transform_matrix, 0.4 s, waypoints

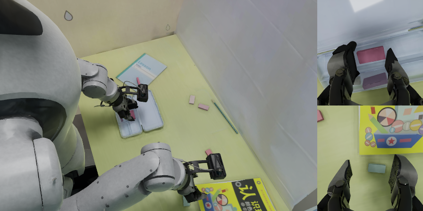R 352 -266 85, 50 -15 -85, -27 -96 1, 62. L 261 117 18, 40 -11 -91, -33 -94 -4, 42. Camera 149 -425 859, 23 53 -82, 92 -39 0
right matrix: 0.824 -0.267 0.500 0.352 -0.224 -0.964 -0.146 -0.266 0.521 0.009 -0.854 0.085; gripper: 0.062
left matrix: 0.855 -0.333 0.399 0.261 -0.318 -0.942 -0.106 0.117 0.411 -0.036 -0.911 0.018; gripper: 0.042

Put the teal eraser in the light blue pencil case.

right matrix: 0.839 -0.340 0.425 0.331 -0.290 -0.940 -0.179 -0.268 0.461 0.027 -0.887 0.061; gripper: 0.061
left matrix: 0.851 -0.332 0.406 0.264 -0.316 -0.943 -0.109 0.117 0.419 -0.036 -0.907 0.044; gripper: 0.029
